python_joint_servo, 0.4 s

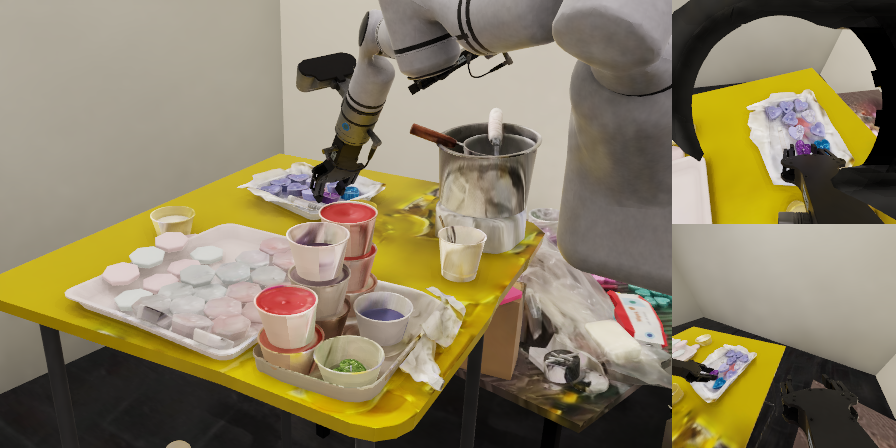R joints 23 83 -52 -56 -107 -71 124, 528 -429 154, 78 29 -55, 36 -93 2, 62. L joints -95 -118 125 27 122 52 -216, 516 -110 31, 47 -24 -85, -36 -93 6, 40. Camera -139 820 462, 52 -75 -40, -82 -57 0
right.servo_j([0.408, 1.457, -0.903, -0.980, -1.872, -1.237, 2.171])
right.gripper.move(0.062)
left.servo_j([-1.663, -2.057, 2.190, 0.480, 2.133, 0.906, -3.762])
left.gripper.move(0.040)

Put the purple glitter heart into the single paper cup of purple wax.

left.servo_j([-1.675, -2.077, 2.191, 0.444, 2.129, 0.896, -3.761])
left.gripper.move(0.000)
